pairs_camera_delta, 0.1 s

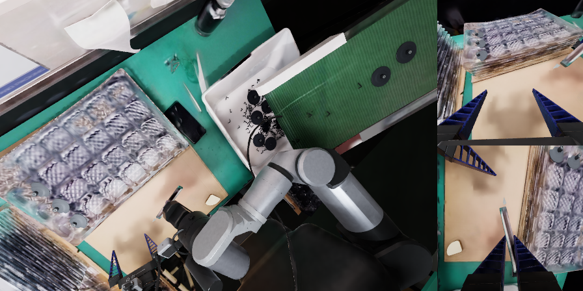R -159 191 626, -61 -5 79, -61 -61 -50, 18. L -296 332 644, -48 -81 33, 87 -40 29, 103. Camera 753, 36 13 -93

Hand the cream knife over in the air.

R: position x=+1 y=+0 z=+1 rotation rx=+0.0 ry=+0.1 rz=+0.0 grip=-18 | L: position x=-1 y=+0 z=+0 rotation rx=+0.3 ry=+0.5 rz=-0.4
